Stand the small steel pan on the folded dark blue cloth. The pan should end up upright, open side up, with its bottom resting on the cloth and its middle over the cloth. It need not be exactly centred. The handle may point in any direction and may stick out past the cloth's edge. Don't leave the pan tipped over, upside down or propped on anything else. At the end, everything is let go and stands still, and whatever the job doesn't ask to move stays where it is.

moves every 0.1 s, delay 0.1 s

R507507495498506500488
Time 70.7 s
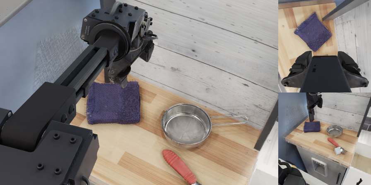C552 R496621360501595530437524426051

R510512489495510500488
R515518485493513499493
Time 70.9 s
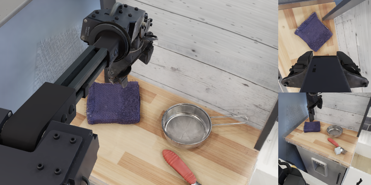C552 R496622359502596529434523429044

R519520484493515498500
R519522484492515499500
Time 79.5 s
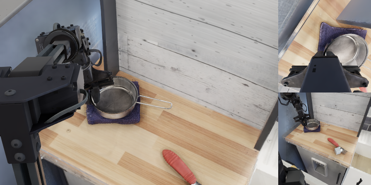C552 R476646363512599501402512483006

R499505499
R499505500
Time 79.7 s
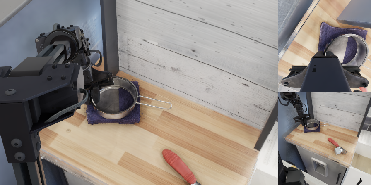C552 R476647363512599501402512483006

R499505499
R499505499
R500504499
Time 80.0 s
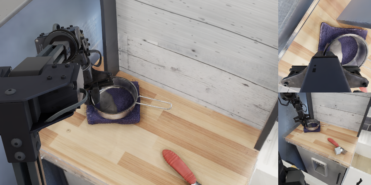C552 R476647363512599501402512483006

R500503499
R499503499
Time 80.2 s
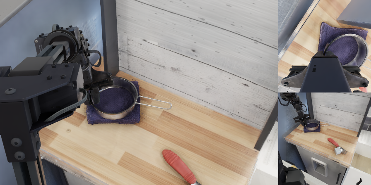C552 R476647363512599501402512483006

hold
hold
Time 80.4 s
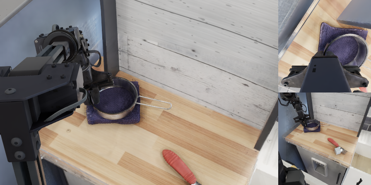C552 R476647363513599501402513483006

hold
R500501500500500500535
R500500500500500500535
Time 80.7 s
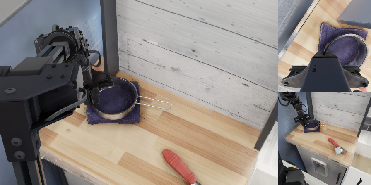C552 R476647363513599501402513483009

R500500499499500500526
R500498500500501500507
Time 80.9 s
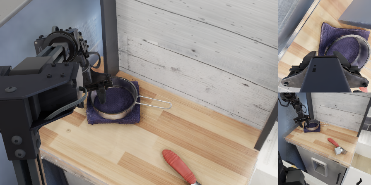C552 R475648363513599501402513483035

hold
hold
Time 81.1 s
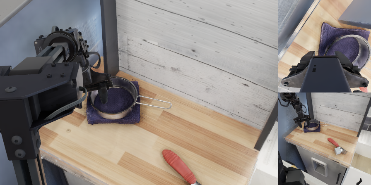C552 R475648363513599501402513483039

hold
R499483500
R497467499
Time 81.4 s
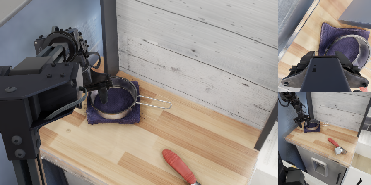C552 R475648363513599500402513483039

R497458501
R497453504503499501500
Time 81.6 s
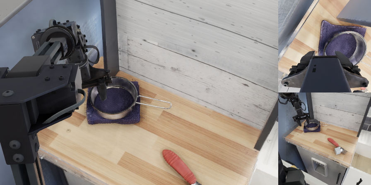C552 R475642362513599498402513484039

R498471502
R498487502
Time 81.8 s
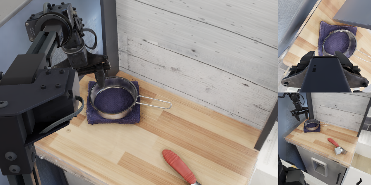C552 R475635363514599500402514484039

R499496500
R499497500
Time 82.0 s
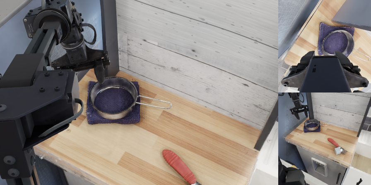C552 R475633363514599500402514484039

R499496501
R499497500
R499498500
R499498500
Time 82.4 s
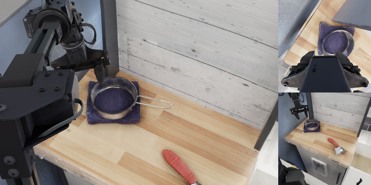C552 R475633363514599500402514484039

hold
hold
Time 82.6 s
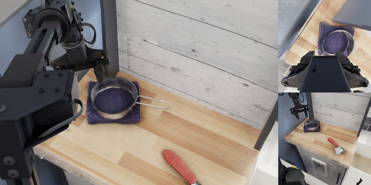C552 R475633363514599501402514484039

hold
hold
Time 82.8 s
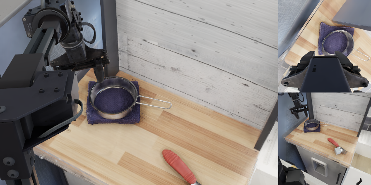C552 R475633363514599501402514484039

hold
hold
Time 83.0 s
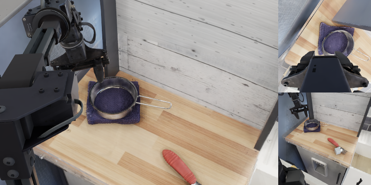C552 R475633363514599501402514484039

hold
hold
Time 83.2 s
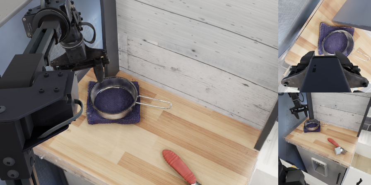C552 R475633363514599501402514484039

hold
hold
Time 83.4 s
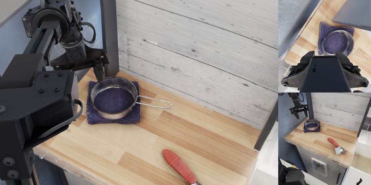C552 R475633363514599501402514484039

hold
hold
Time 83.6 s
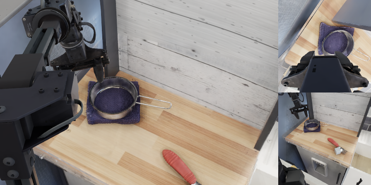C552 R475633363514599501402514484039

hold
hold
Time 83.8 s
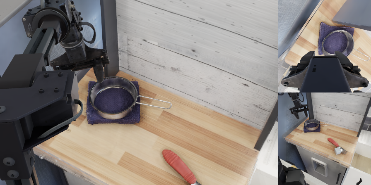C552 R475633363514599501402514484039

done
